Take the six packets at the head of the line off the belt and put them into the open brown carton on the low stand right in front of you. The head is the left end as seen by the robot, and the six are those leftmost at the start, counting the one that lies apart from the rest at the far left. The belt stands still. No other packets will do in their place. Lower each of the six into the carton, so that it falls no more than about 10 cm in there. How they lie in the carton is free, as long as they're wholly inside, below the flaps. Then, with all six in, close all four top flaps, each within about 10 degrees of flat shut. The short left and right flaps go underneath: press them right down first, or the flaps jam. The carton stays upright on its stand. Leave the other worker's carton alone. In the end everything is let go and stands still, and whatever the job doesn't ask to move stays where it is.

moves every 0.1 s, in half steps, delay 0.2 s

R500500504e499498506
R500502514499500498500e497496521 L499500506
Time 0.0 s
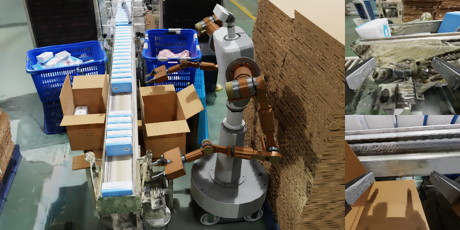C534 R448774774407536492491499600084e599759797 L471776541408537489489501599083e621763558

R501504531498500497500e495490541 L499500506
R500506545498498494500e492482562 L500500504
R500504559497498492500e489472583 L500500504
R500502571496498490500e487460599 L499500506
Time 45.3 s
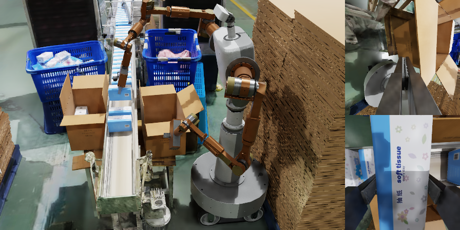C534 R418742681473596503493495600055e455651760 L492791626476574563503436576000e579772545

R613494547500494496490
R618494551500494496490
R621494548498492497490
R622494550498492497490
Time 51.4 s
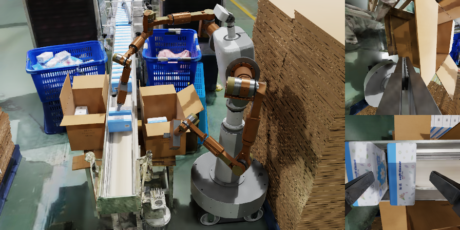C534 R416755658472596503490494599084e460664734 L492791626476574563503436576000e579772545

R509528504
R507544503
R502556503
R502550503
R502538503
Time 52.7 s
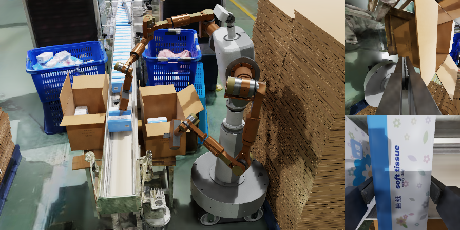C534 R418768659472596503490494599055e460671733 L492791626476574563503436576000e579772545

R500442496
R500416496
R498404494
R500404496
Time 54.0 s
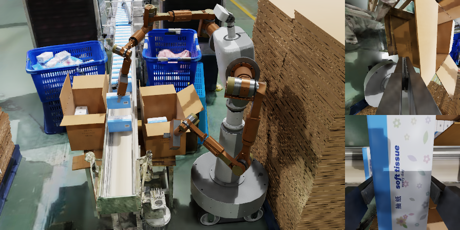C534 R418742658472596503490494599055e460656736 L492791626476574563503436576000e579772545

R595496541496496500490
R611496550
R617496553497496499490
R620496554497494499490
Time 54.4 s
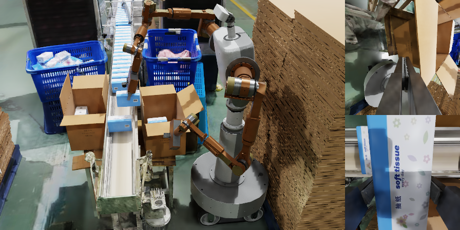C534 R438742665472596500489496599055e458651746 L492791626476574563503436576000e579772545

R620496554
R618504555497496499490
R616512559496494500490
R588544560
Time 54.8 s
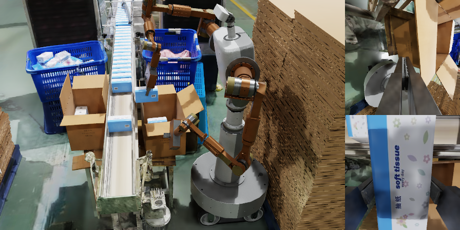C534 R464742676473596497486499599055e457646753 L492791626476574563503436576000e579772545

R563572557
R525602553
R498620549
R489628545
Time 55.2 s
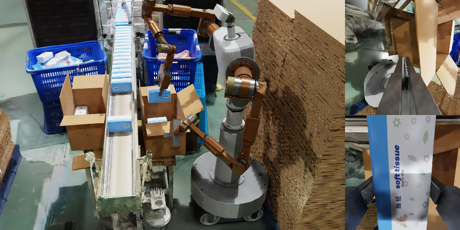C534 R477755688472596495483500599055e456650756 L492791626476574563503436576000e579772545

R487628546
R486628542
R488628541
R493632530
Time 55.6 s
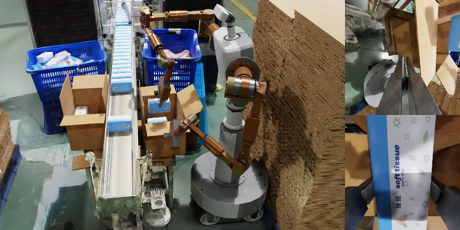C534 R473782697472596495483500599055e453668759 L492791626476574563503436576000e579772545

R495634522
R500632512
R503628505
R506600501
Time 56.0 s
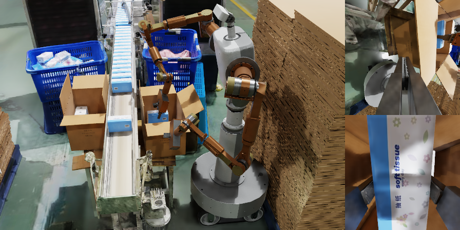C534 R471809702472596496484500599055e454687760 L492791626476574563503436576000e579772545

R504574502
R503552501
R503540501
R503522501500500500514
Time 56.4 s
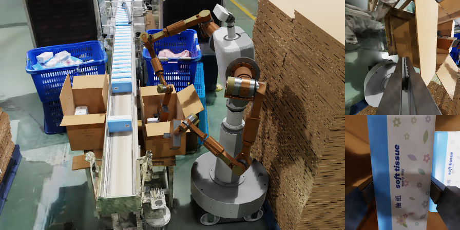C534 R472826702472596496484500599055e457700759 L492791626476574563503436576000e579772545

R500506500500500500514
R500500500499500498510
hold
hold
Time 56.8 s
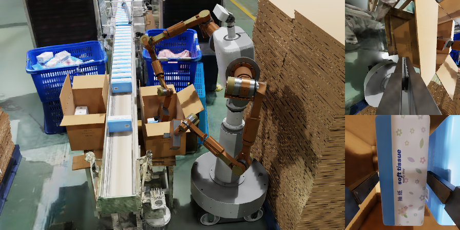C534 R472829702473596495484500599069e458703759 L492791626476574563503436576000e579772545

hold
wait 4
R500482500
R500466500
R497440499
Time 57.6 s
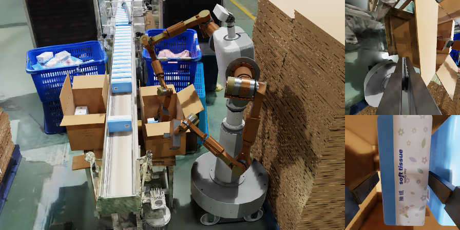C534 R472828702473596495484500599069e457701759 L492791626476574563503436576000e579772545

R498422497501498502500
R494404480501498502504
R495394463
R491382449500500500508
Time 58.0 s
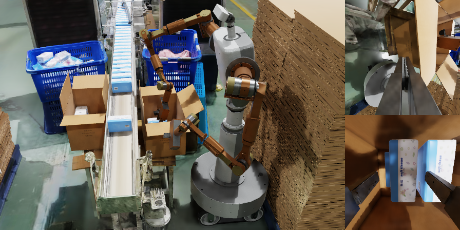C534 R472813701473596496483500599071e455690758 L492791626476574563503436576000e579772545

R491378444500500500507
R491374442498500501507
R494374442498500501505
R492376443
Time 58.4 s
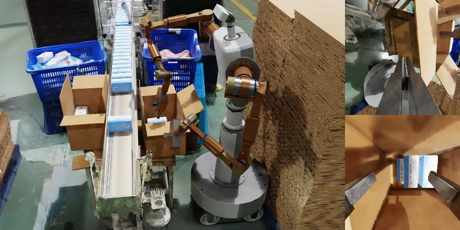C534 R470788690473596496483500599082e454673754 L492791626476574563503436576000e579772545

R492376443
R474386433502500506500
R459396424500502512500
R434426416499502517500e519470448
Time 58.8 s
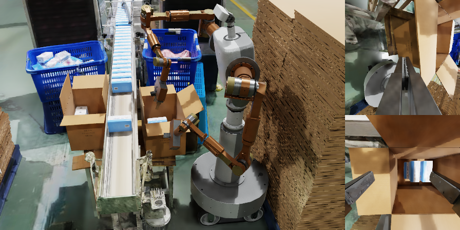C534 R468763678472596496483499599084e456658748 L492791626476574563503436576000e579772545

R412452411500502522500e519492440
R399480413500504526500
R397494416499504529500
R397500416499502529500
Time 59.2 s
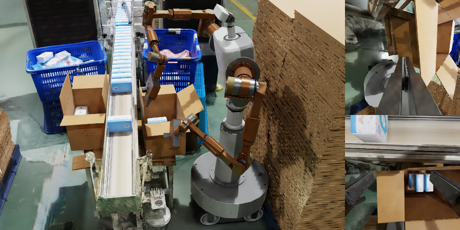C534 R454752662460591497485497599084e460654738 L492791626476574563503436576000e579772545

R396500415500502526500
R403510422501502521500
R410520427500502514500
R439522449500502507500
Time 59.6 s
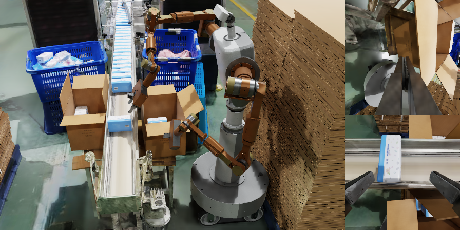C534 R428751642441580498488494599084e466659722 L492791626476574563503436576000e579772545

R465518470
R484510486
R497504495e498514501
Re496510505
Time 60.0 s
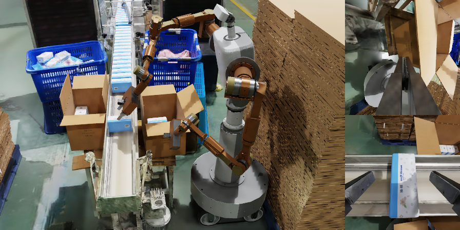C534 R418755635438578498489494599084e470666714 L492791626476574563503436576000e579772545

hold
hold
hold
hold
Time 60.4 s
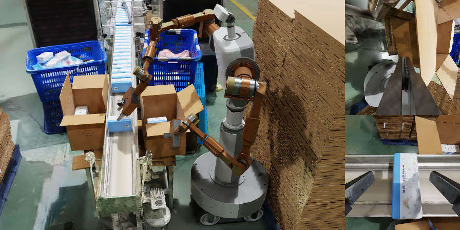C534 R419755634438578498489494599084e470668715 L492791626476574563503436576000e579772545

R496512509500500496500
R495524518499500491500
R495542515
R498556508
R502552503
R503542501
